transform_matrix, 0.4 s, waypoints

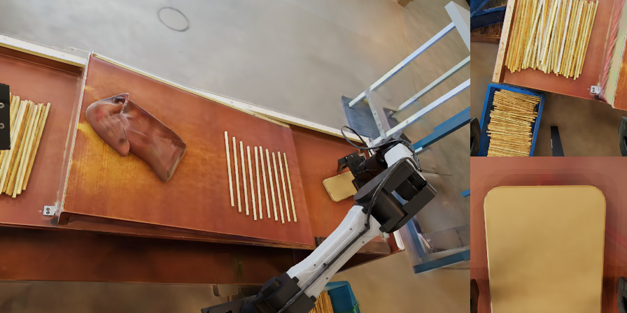R 287 -699 19, 6 -29 -96, -98 -20 0, 98. L 273 272 314, 44 -2 -90, 0 -100 2, 98. Camera 7 200 728, 40 -53 -75, -26 -85 47
right matrix: 0.187 -0.981 0.059 0.287 -0.937 -0.196 -0.287 -0.699 0.293 -0.001 -0.956 0.019; gripper: 0.098
left matrix: 0.900 -0.003 0.436 0.273 0.006 -1.000 -0.018 0.272 0.436 0.019 -0.900 0.314; gripper: 0.098

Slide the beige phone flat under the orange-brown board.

right matrix: 0.182 -0.982 0.047 0.285 -0.940 -0.187 -0.285 -0.698 0.289 0.008 -0.957 0.015; gripper: 0.081
